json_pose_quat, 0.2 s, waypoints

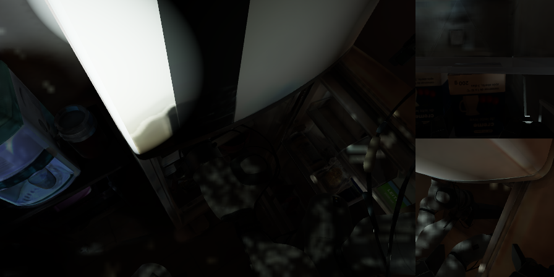R 276 -456 499, -14 64 -75, 42 -65 -63, 89. L 459 20 333, 98 17 -3, -17 98 0, 64. Camera 16 62 906, 46 -16 -87, -33 -95 0
{"right": {"position": [0.276, -0.456, 0.499], "rotation": [0.351, -0.908, -0.227, -0.012], "gripper": 0.089}, "left": {"position": [0.459, 0.020, 0.333], "rotation": [0.692, -0.061, 0.716, 0.063], "gripper": 0.064}}

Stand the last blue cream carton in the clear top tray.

{"right": {"rotation": [0.351, -0.909, -0.227, -0.011]}, "left": {"position": [0.460, 0.020, 0.331], "rotation": [0.689, -0.064, 0.720, 0.060], "gripper": 0.082}}
